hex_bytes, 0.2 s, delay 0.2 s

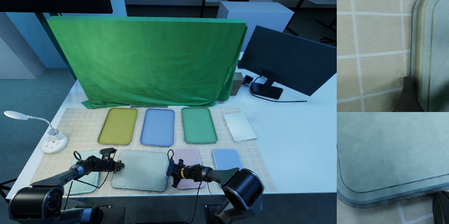R 30 854 242, -51 83 22, 30 -7 95, 0. L -272 846 274, 29 92 27, 96 -29 -3, 52. Camera 870, 2 78 63, 100 -2 0

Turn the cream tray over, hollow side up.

800800800800800800FFF87B8726F47E08598107F0
